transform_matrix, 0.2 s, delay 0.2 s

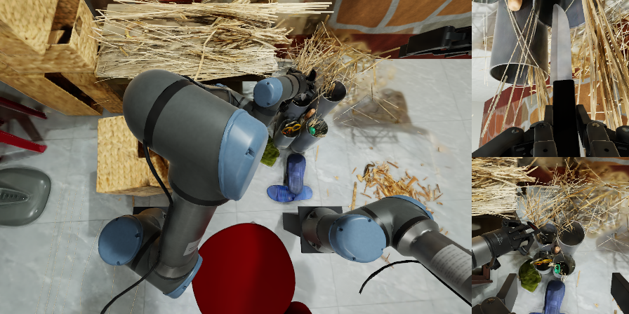R 375 -358 859, 51 2 -86, 2 -100 -2, 88. L 549 -276 521, 51 -65 -55, 79 62 0, 24. Camera 82 14 1183, 24 -1 -97, 0 -100 1
right matrix: 0.860 0.019 0.510 0.375 0.008 -1.000 0.023 -0.358 0.510 -0.016 -0.860 0.859; gripper: 0.088
left matrix: -0.338 0.788 0.514 0.549 0.439 0.615 -0.655 -0.276 -0.832 0.005 -0.554 0.521; gripper: 0.024

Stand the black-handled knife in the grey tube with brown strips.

left matrix: -0.356 0.788 0.503 0.551 0.456 0.616 -0.642 -0.280 -0.816 0.000 -0.578 0.499; gripper: 0.000
